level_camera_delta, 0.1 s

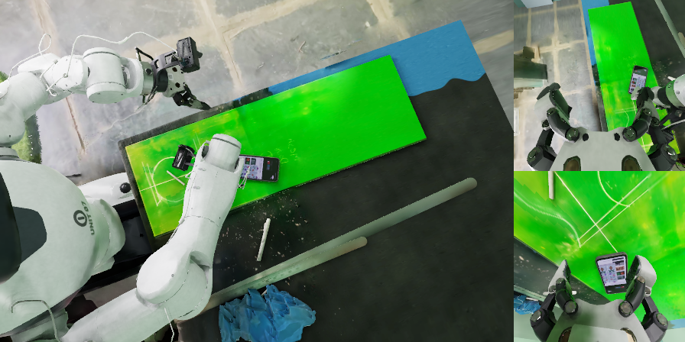R -110 1103 165, -14 99 4, 32 0 95, 105. L -124 889 351, 80 58 17, 21 0 -98, 120. Camera 1162, 1 99 14, 100 -1 0

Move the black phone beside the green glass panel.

R542498503498493493501
